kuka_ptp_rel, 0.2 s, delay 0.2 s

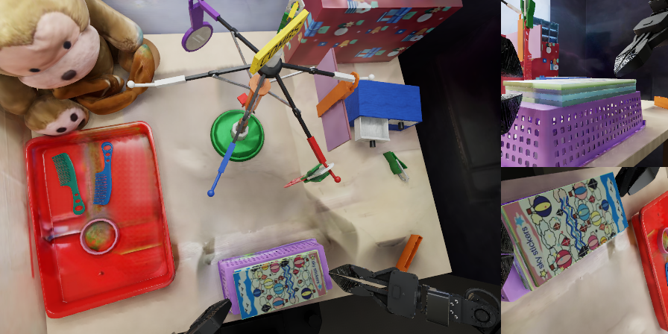R joints 62 -53 -5 -139 -6 12 29, 159 -135 106, 27 69 -67, 93 -37 0, 0. L joints 47 20 8 -101 -114 -44 55, 138 114 89, 52 -85 -5, -2 5 -100, 14. Camera 325 142 731, 16 -19 -97, -15 -97 17

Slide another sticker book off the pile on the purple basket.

R: PTP_REL {A1 -1.12, A2 0.07, A3 1.22, A4 0.53, A5 0.30, A6 0.10, A7 -0.17}
L: PTP_REL {A1 -1.34, A2 -0.30, A3 -1.12, A4 1.63, A5 -0.74, A6 0.76, A7 1.61}
L: GRIP(13.4)
